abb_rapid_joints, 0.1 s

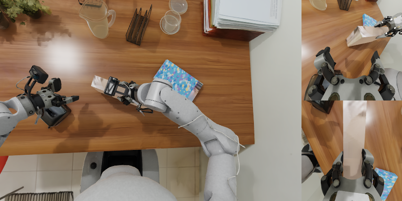R joints -32 -62 28 -100 -30 -12 70, 404 31 169, 13 54 -83, 96 -29 -4, 51. L joints 91 -22 -79 -109 1 -19 -31, 402 239 196, 48 -70 -52, -52 -71 48, 111. Camera 303 16 921, 9 -16 -98, 3 -99 16
T_ROB_R: MoveAbsJ [-31.5,-61.9,28.0,-99.6,-29.5,-12.4,69.5], vmax, fine, tool0;
T_ROB_R: g_MoveTo 51.4;
T_ROB_L: MoveAbsJ [91.3,-21.8,-79.4,-109.1,1.1,-19.4,-31.2], vmax, fine, tool0;
T_ROB_L: g_MoveTo 110.9;

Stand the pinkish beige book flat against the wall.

T_ROB_R: MoveAbsJ [-31.1,-62.0,28.5,-99.8,-29.3,-12.5,69.1], vmax, fine, tool0;
T_ROB_R: g_MoveTo 10.7;
T_ROB_L: g_MoveTo 109.8;
